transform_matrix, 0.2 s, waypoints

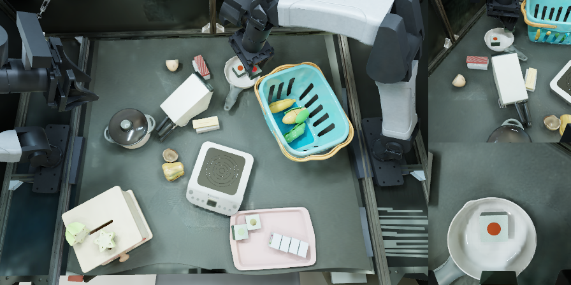R 234 -116 85, 15 8 -99, 50 -87 1, 33. L 96 272 252, 35 -72 -60, -90 -43 0, 47. Camera -184 0 768, 28 1 -96, -2 -100 -1
right matrix: 0.856 0.495 0.149 0.234 0.490 -0.869 0.075 -0.116 0.167 0.009 -0.986 0.085; gripper: 0.033
left matrix: 0.261 -0.901 0.346 0.096 -0.544 -0.434 -0.719 0.272 0.798 0.000 -0.603 0.252; gripper: 0.047

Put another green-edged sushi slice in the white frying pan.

right matrix: 0.852 0.501 0.151 0.243 0.492 -0.865 0.097 -0.105 0.179 -0.008 -0.984 0.044; gripper: 0.023
left matrix: 0.265 -0.898 0.350 0.096 -0.553 -0.439 -0.708 0.273 0.790 -0.006 -0.613 0.252; gripper: 0.048
